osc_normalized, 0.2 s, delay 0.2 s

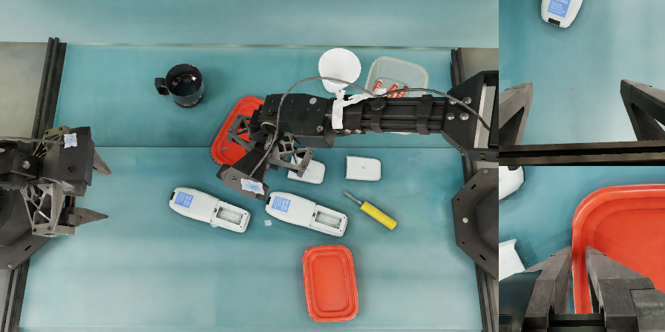R 115 -23 16, -4 1 -100, 46 89 -1, 10. L 10 240 157, 2 -46 -89, -100 -4 0, 66. Camera -144 7 835, 29 1 -96, 2 -100 0

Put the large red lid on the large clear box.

[0.005, 0.003, 0.044, 0.005, -0.001, -0.001, 1.00, 0.000, 0.000, 0.000, 0.000, 0.000, 0.000, -0.99]
